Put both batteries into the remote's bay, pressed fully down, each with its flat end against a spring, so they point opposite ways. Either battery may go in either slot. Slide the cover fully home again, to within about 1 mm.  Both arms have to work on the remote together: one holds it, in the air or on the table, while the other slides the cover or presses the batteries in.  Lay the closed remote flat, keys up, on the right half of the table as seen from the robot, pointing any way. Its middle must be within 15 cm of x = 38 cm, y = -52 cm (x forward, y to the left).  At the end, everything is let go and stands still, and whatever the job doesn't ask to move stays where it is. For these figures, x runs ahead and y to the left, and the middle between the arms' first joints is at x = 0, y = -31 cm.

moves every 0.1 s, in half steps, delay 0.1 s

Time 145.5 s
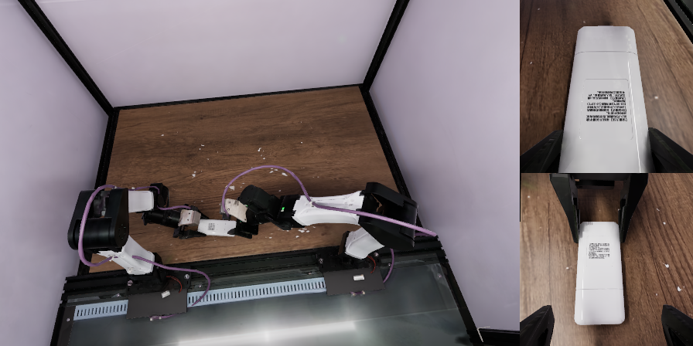C562 R474710318429570508507495600074 L451727317582557493493498400053

R592494521510490497500 L508436537491482489490
R570486536521484508500 L515434562488468485490
R551496544530478516505 L524436589484456480490
R537502544534476516505 L530436606482448478490
R527492545542474521509 L535436619483446476490
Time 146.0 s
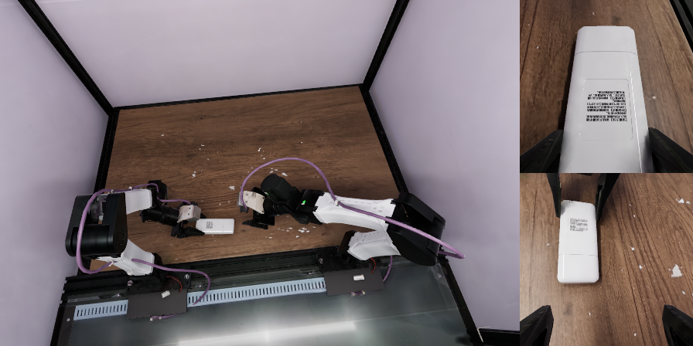C562 R486706325426566513504484599077 L449725319579561493504484401053

R517476546547474526506 L536434623485444474490
R515468548551474528500 L538428625483444470490
R515468546553476526500 L538424623484444468490
R513470546554478524500 L540418623484448464490
R513472544556480522500 L543414620484450460490
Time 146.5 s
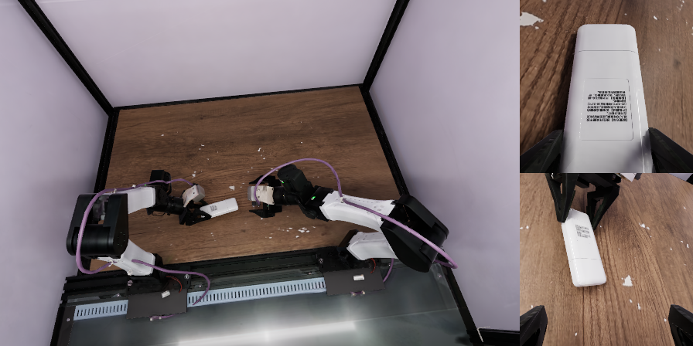C562 R490702337417551522497457590084 L452724333579561507535465413053

R513478542556482518500 L545406614485454456490
R515482542555484516500 L550400608486458450490
R517482542557484513500 L555394603486464446490
R517480542557486513500 L557390597486468442490
R518480540559488511500 L558384591487472440490
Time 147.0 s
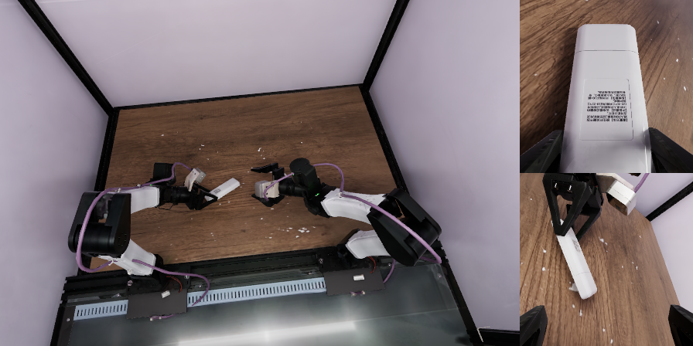C562 R491697347410533530497429571084 L456721346580556522556446438053

R518482536557490509500 L559378585489476438490
R518482536560492507500 L562372575489482436490
R520480536560494507500 L563368568489488434490
R520482536560496505500 L562366557489492434490
R522482537560496503500 L563364549490496432490
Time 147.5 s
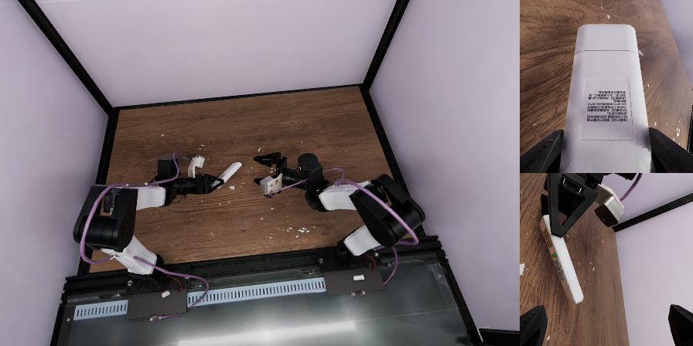C562 R493694357408517536499409542084 L462715357583545534555423467053

R522478535560498501500 L562362539490502432490
R520474536560500501500 L563362531492506433490
R515474530550500502500 L560364519491512435490
R511476523540500501500 L557366509495516439490
R510480515528498501500 L550374500502520448490
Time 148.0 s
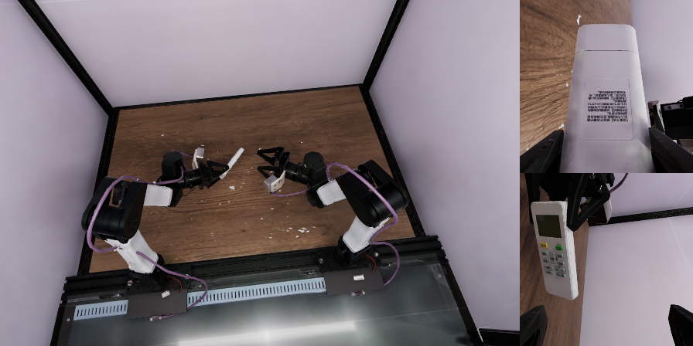C562 R496692364408505539499401511084 L468708365587529541534406494053

R509486509516498502500 L545380493507524453490
R509494505508500501500 L542388487511526459490
R508502503 L540394482512528463490
R508504503 L539398478512530465490
R508506503 L535404478518530470490
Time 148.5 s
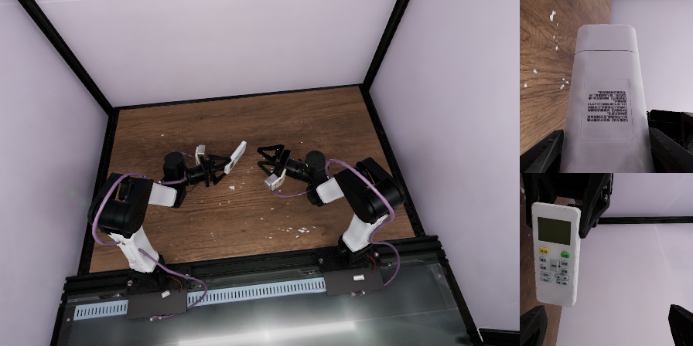C562 R496689366408500539500400500084 L472702367589517542515402508053

R508508503 L533408478517530472490
R506508503 L533408476519528472490
R504508500 L531410475523528476490
R502506498 L529414475526528481490
R500504498 L525422477530528487490
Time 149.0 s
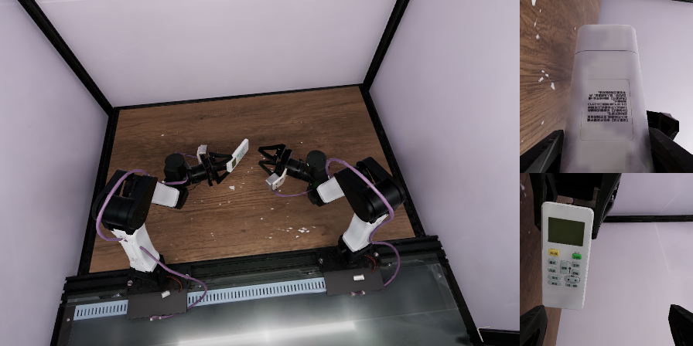C562 R497689366408500539500400500084 L474699367591510541504401516053

R500504498 L523426476531528489490
R500504498 L521428476531528489490
R500504498 L521428476531528489490
R500504498 L521432478531526491490
R500504498 L517444478527522493490
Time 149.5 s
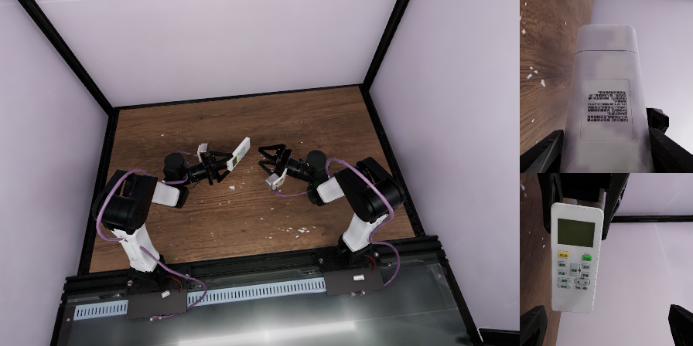C562 R497689366408500539500400500084 L475695367592506538501401513053

R500504498 L513460477521518496490
R500504498 L508474479514514498490
R500504498 L504482486508508499490
R500504498 L503486492506504499490
L500490498
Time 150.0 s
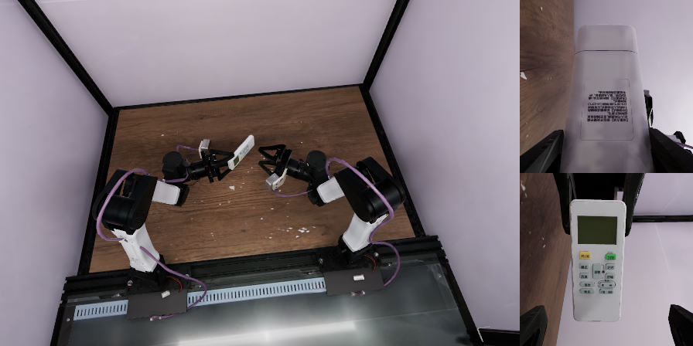C562 R497689366408500539500400500084 L477690364595501530500400504053

L500494500
hold
hold
L498502504
L498502504
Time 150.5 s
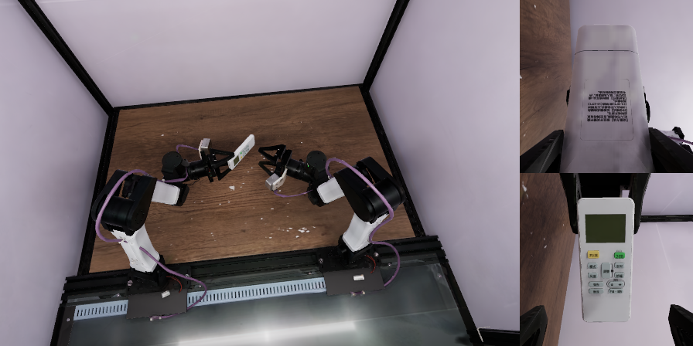C562 R497689366408500539500400501084 L477689364596500530499400502053

L498504502
L498504502
L498504502
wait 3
R479500512498496500500
R461500522498492502500
R450498529498490502500
R448490528500492502488
R454486519502494502488
R458488513502496502491
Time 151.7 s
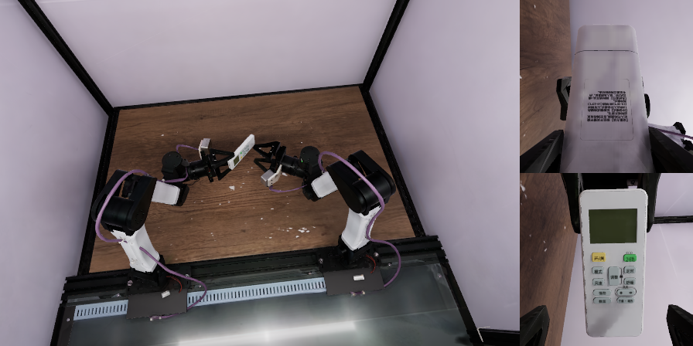C562 R492691370407501537500400502077 L477689364596500530499400502053

R464492512
R468494514
R474490517
R474490519
R474490519
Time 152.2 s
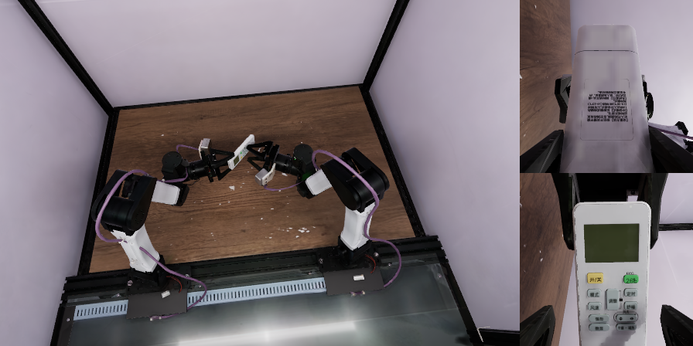C562 R487691370406500533501400502072 L477689364595500530499400502053

R476492517
R480492516
R486492515
R488492513
R491490511
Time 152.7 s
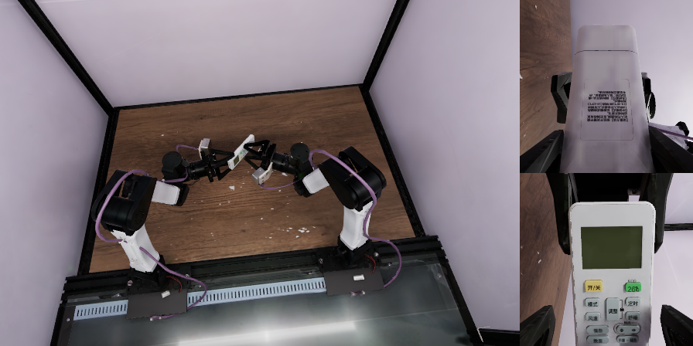C562 R485691371406500534500400502072 L477689364595500530499400502053

R491490511
R491492509
R495496506
hold
hold
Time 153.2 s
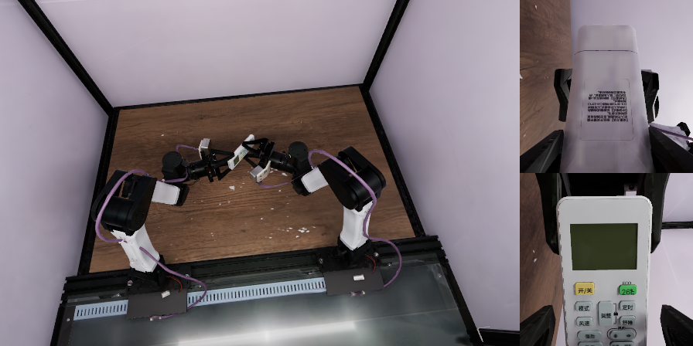C562 R483690373406500535501400501072 L477689364595500530499400502053

hold
hold
hold
R500498500500500500460
R500498500500500500460
R500498500500500500460
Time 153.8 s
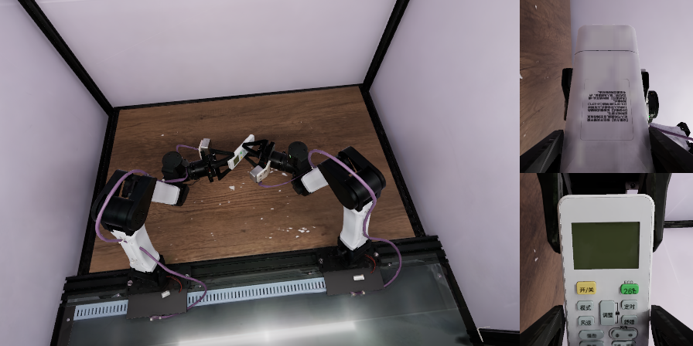C562 R483690373406500535500400502056 L477689364595500530499400502053

R500498500500500500460
R500498500500500500460
R500498500500500500460
L500502500500500502523
L500502500500500502523
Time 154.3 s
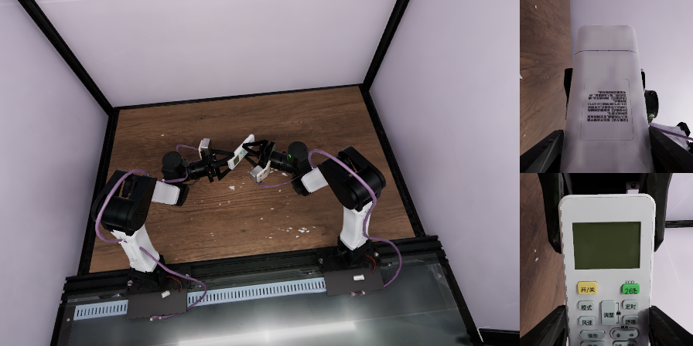C562 R483690373406500535500400502053 L477689364595500530499400502053

L500502500500500500522
R500492500
R500488500
R500488500
R500488500
R500488500 L485500494
R500488500 L467500488
R504492500502502500490 L440500479
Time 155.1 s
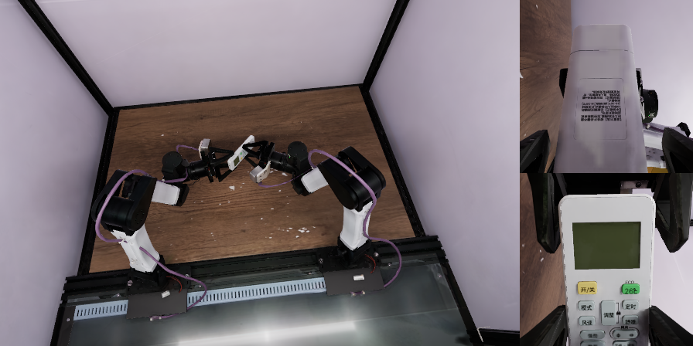C562 R483691373406502535499400504053 L476690364595501530500400503073

R508494501498504496490 L418492475
R510496501497504494490 L413486468504504500500
R524504503484510484490 L428484464504508498500
R534516504475514473490 L442488463504512500500
R545530507466516464490 L467494470502512500500
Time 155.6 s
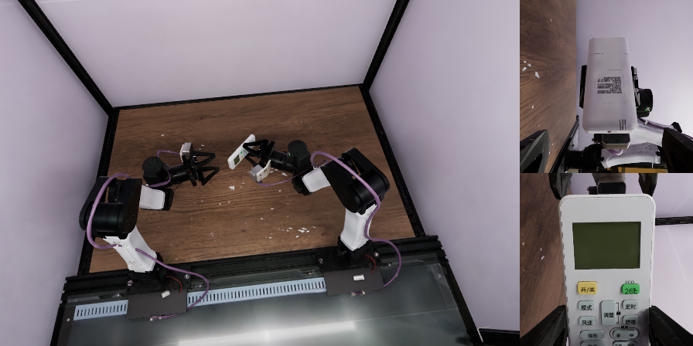C562 R484690373407505537497400507053 L461690361594501535500400503074

R551546508461518457490 L485496476500512500500
R557562513455518453490 L498494482500510498500
R561572513451520450490 L500496486500508498500
R562574505449518450490 L499498490
R564572499449516450490 L499502492
